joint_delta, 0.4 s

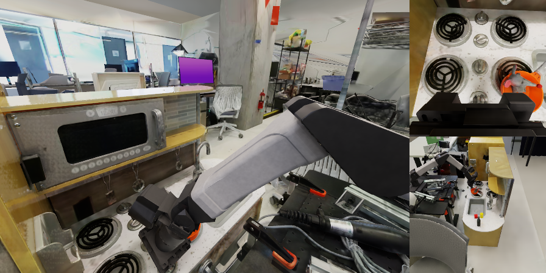R joints 32 160 114 -16 14 24, 485 276 28, 51 3 -86, 8 -100 1, 32. Camera 228 402 481, 67 -64 -36, -69 -73 2

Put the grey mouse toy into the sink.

R499453486498499499499
